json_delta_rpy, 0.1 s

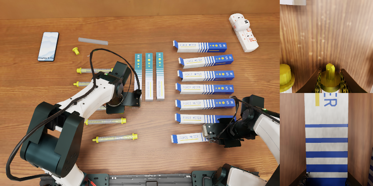R 158 -254 19, -3 34 -94, 100 7 0, 32. L 290 122 19, 0 0 -100, -100 -3 0, 21. Camera 68 26 801, 34 0 -94, -3 -100 -1

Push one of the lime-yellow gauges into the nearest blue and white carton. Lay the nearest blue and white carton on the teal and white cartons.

{"right": {"position": {"x": -0.5, "y": 0.3, "z": 13.9}, "rotation": {"roll": 0.1, "pitch": 0.2, "yaw": 0.1}, "grip": 0.31}, "left": {"position": {"x": -0.4, "y": 0.0, "z": 13.4}, "rotation": {"roll": 0.1, "pitch": 0.0, "yaw": 0.7}, "grip": 0.00}}
